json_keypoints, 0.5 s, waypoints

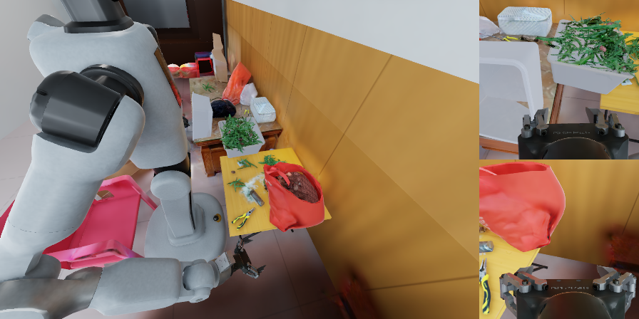R 299 -346 109, 78 21 -59, 25 -97 0, 102. L 31 495 240, 71 15 -69, 18 -98 -2, 63. Camera 180 -494 880, 14 66 -74, 98 -21 0
{"right": {"points": [205.2, -370.8, 179.0, 283.9, -287.2, 108.7, 314.6, -405.0, 108.5]}, "left": {"points": [-54.7, 477.5, 323.1, 38.2, 454.2, 239.8, 22.9, 535.5, 241.1]}}

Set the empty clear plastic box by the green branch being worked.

{"left": {"points": [-64.4, 542.4, 302.5, 25.1, 531.4, 214.7, 4.0, 604.6, 217.1]}}
